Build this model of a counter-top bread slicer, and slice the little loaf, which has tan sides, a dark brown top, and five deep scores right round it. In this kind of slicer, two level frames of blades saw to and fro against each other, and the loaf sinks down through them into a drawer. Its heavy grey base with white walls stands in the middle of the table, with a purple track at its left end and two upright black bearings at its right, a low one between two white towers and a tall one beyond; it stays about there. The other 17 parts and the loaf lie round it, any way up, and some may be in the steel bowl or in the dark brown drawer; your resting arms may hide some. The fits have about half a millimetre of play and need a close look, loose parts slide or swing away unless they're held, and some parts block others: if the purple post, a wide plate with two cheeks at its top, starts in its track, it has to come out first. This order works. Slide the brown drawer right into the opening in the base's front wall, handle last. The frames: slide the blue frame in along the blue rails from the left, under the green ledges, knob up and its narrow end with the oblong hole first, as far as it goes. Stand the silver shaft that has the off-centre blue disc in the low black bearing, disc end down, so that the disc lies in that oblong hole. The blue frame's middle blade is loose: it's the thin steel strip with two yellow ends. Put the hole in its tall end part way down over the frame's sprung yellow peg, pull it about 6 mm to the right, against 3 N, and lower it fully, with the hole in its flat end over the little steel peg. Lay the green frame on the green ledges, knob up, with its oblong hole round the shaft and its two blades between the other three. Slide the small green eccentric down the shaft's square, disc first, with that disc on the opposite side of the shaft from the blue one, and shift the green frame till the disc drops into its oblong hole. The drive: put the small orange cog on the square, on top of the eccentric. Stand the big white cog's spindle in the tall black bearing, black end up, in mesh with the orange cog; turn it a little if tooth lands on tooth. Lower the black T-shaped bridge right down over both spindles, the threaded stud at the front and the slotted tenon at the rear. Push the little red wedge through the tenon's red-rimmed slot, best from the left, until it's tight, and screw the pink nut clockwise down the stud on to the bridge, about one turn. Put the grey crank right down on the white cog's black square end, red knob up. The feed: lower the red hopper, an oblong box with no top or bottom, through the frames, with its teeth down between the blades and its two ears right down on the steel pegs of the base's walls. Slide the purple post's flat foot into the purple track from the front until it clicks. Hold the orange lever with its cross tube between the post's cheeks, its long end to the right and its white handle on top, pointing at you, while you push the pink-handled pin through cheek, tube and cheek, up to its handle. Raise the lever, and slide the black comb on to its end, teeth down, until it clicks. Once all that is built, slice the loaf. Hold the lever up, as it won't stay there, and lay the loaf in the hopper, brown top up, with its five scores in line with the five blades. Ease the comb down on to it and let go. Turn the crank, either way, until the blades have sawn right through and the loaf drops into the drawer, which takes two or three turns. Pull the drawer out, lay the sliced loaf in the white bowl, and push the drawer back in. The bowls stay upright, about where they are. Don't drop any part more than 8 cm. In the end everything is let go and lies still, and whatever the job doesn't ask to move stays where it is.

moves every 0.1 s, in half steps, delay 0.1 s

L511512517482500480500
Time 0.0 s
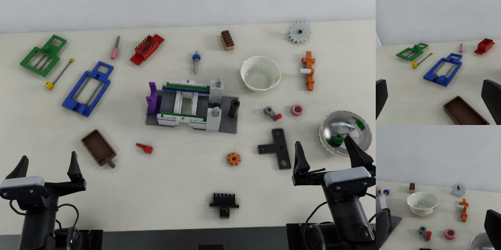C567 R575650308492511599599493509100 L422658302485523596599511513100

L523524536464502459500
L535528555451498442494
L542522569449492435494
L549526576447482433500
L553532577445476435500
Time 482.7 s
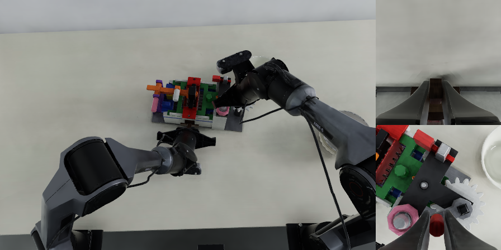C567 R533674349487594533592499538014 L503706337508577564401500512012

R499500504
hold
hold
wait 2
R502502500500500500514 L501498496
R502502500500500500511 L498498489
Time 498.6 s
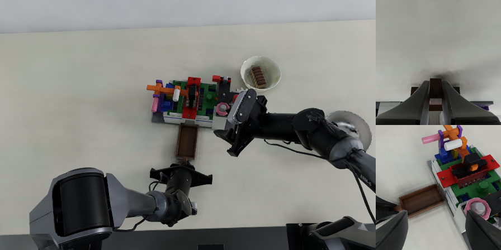C567 R522666327434565537550502587060 L499705310508576564401500512012

R498494502
hold
hold
hold
hold
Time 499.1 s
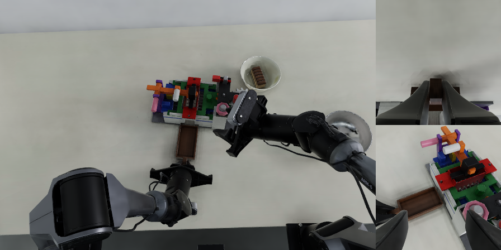C567 R522666327433564539551501586060 L499705310508576564401500512012

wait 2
L500502502498502500490
L499504504498504502490
L498504502
hold
L503502507
L503502513
L505502513
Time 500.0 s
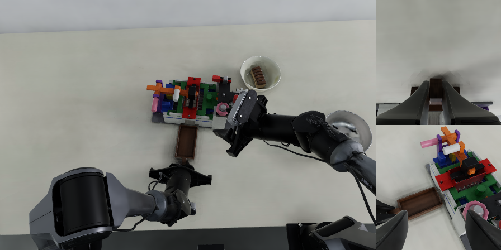C567 R522665327433564539551501586060 L499706310508577564401499513012

L509500516
L511500517
L512498519
L512498519
L512498519
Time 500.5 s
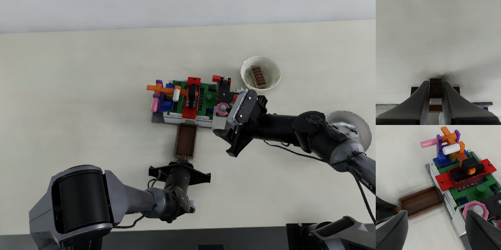C567 R522665327433564539551501586060 L498706311507577563401499513012

L511498517
L510498519
L510498519
L511498517
L511498517
L510498519
L510498519
L510498519
L510498519
L511498517
L510498519
L510498510
L509498504
L508498502
L507498495
L506498491
L505498489
L504500491
L501500494
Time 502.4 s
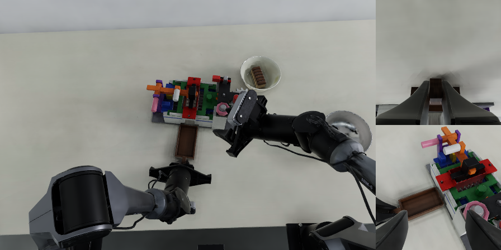C567 R522665327433563539551501586060 L499706310508577563401499514012

hold
hold
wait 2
L502498500
L505496505
L505496505
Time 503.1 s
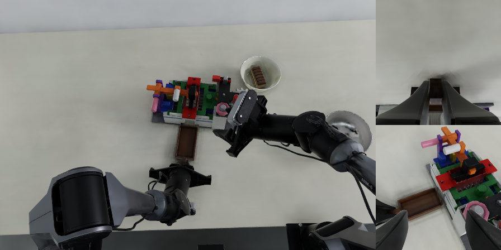C567 R522665327433563539551501586060 L499706310508577563401499514012

L503498503
L505498503
L505496505
L503498503
L503498503
L504498501
L504498501
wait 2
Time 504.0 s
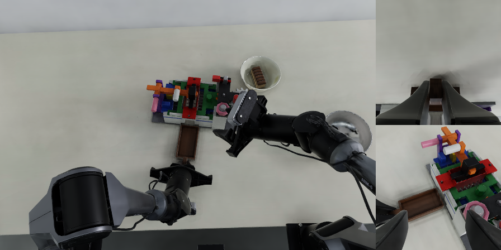C567 R522665327433563539551501586060 L499706310509577563401499514012

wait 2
L501500504498500498490
L500500510
L501500513
L503500515
L505498513
L505500513
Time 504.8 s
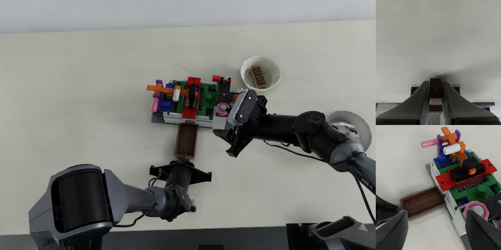C567 R522665327433563539551501586060 L499706312508577563401500513012

L504500511
L503500507
L501500504
hold
hold
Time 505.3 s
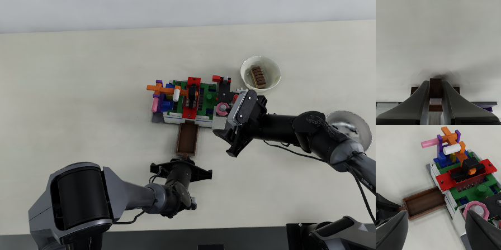C567 R522665327433563539551501586060 L499705313509578562401501513012

hold
hold
hold
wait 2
L503500515
L506500530
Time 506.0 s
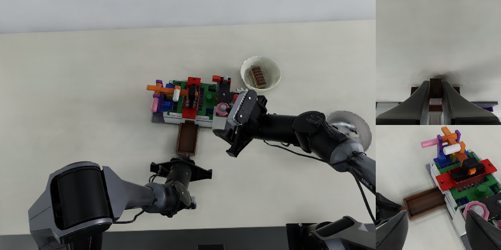C567 R522665327433563539551501586060 L499705314509578562401501514012

L508500547
L510500557
L511502564
L511502564
L507502543
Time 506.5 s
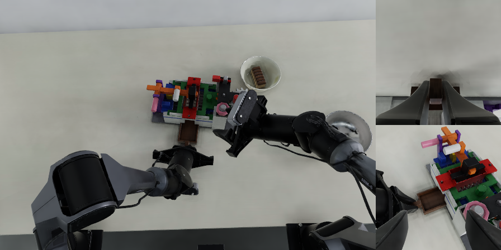C567 R522665327433563539551501586060 L501705324509578562401502513012

L506502536
L507502534
L507504534
L507502526
L506504520
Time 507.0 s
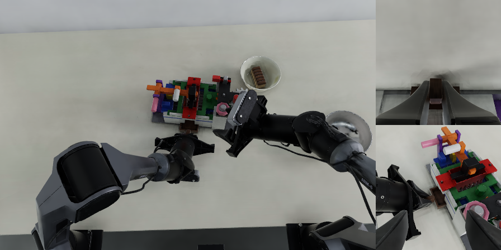C567 R522665327433563539551501586060 L502705332509578562401501514012

L506504518
L506502520
L505504515
L505504513
L507502516
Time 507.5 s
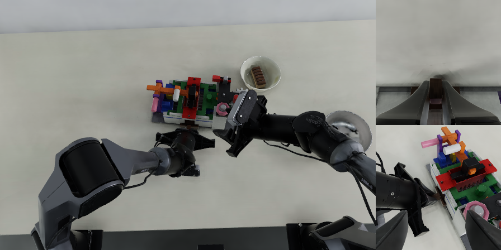C567 R522665327433563539551501586060 L502705335509578562401501514012

L505504513
L505504507
L505502505
L505502505
L505504505
